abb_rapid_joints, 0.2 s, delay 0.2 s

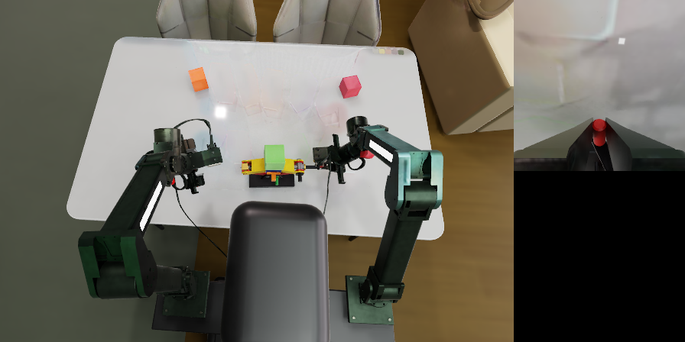R joints 3 131 84 -42 -24 -90, 399 -167 35, -3 43 -90, -100 -4 1, 12. L joints 5 91 56 -33 11 78, 352 248 152, 37 -18 -91, 91 27 32, 63. Camera 46 49 949, 34 2 -94, 3 -100 -1
T_ROB_R: MoveAbsJ [3.0,131.0,83.9,-42.3,-24.4,-90.2], vmax, fine, tool0;
T_ROB_R: g_MoveTo 12.5;
T_ROB_L: MoveAbsJ [5.2,91.0,56.2,-32.7,10.6,78.2], vmax, fine, tool0;
T_ROB_L: g_MoveTo 63.4;

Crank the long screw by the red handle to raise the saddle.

T_ROB_R: MoveAbsJ [3.4,125.6,72.9,-35.3,-23.7,-89.7], vmax, fine, tool0;
T_ROB_R: g_MoveTo 0.0;
T_ROB_L: g_MoveTo 63.5;
